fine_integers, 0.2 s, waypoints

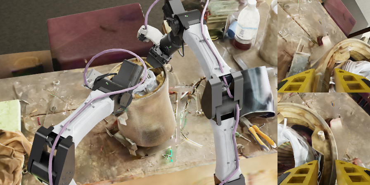R 430 -54 260, 25 51 -82, 86 -51 -6, 21. L 330 85 239, 74 12 -66, 59 -59 56, 26. Camera -599 120 1261, 66 -9 -74, -13 -99 0
43046,-5397,25994,-23650,-13218,-6921,2143,32992,8508,23863,23195,12553,11264,2565

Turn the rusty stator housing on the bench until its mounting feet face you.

43499,-4902,25874,-23294,-13566,-7135,3818,32560,8106,23872,23106,12764,10620,3864
